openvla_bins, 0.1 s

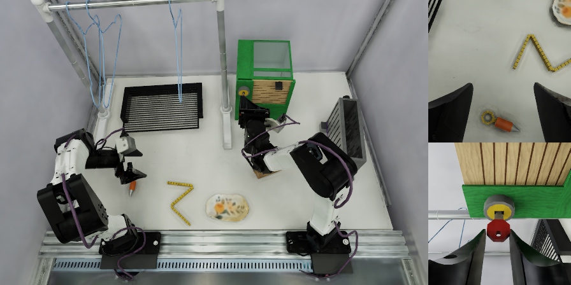R 106 -144 984, 10 -86 50, 4 50 86, 27. L -243 71 933, 85 0 52, 30 81 -50, 79. Camera 980, -4 -50 -87

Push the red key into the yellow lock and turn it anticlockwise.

128 128 128 128 128 128 0 128 128 128 128 128 128 232
